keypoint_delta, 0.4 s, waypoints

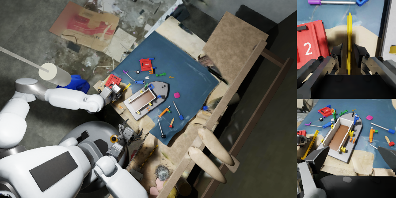R -73 916 -24, 41 64 65, 85 0 -53, 98. L -192 1077 201, 35 85 39, 74 1 -67, 25. Camera 1087, 0 99 13, 100 0 0

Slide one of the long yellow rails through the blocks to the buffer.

L506513505497499504504500498
